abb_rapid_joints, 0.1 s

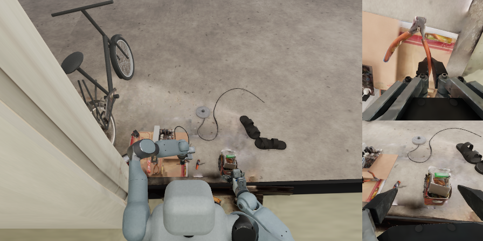R joints -115 32 43 138 60 -19 29, 383 -282 283, 82 9 -57, 12 -99 1, 101. L joints -30 -84 108 -71 -80 43 21, 501 38 96, 3 2 -100, -98 -20 -3, 7. Camera -102 11 1548, 57 2 -82, 0 -100 -2
T_ROB_R: MoveAbsJ [-115.1,31.8,43.2,138.3,59.9,-18.5,28.5], vmax, fine, tool0;
T_ROB_R: g_MoveTo 101.4;
T_ROB_L: MoveAbsJ [-29.9,-84.1,108.3,-71.1,-79.6,43.2,20.9], vmax, fine, tool0;
T_ROB_L: g_MoveTo 7.4;

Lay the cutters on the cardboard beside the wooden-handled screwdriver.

T_ROB_L: MoveAbsJ [-32.2,-87.2,114.0,-71.5,-96.9,43.4,11.2], vmax, fine, tool0;
T_ROB_L: g_MoveTo 0.0;
